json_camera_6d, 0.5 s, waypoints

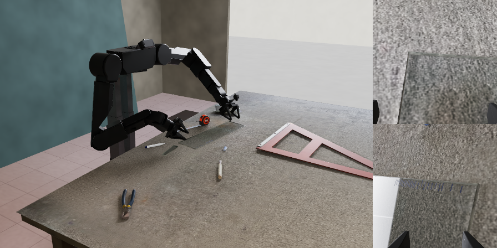R -5 60 1949, 82 49 28, -32 82 -48, 38. L 291 -39 2274, 49 83 -28, -66 14 -74, 84. Camera 791, 0 -94 -34
{"right": {"position": [-0.005, 0.060, 1.949], "rotation": [0.465, -0.301, -0.832, -0.323, 0.818, -0.477], "gripper": 0.038}, "left": {"position": [0.291, -0.039, 2.274], "rotation": [0.570, -0.545, -0.616, -0.661, 0.142, -0.737], "gripper": 0.084}}

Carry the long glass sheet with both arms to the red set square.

{"right": {"position": [-0.007, 0.071, 1.958], "rotation": [0.493, -0.296, -0.818, -0.331, 0.806, -0.491], "gripper": 0.038}, "left": {"position": [0.291, -0.039, 2.274], "rotation": [0.570, -0.545, -0.616, -0.661, 0.142, -0.737], "gripper": 0.085}}
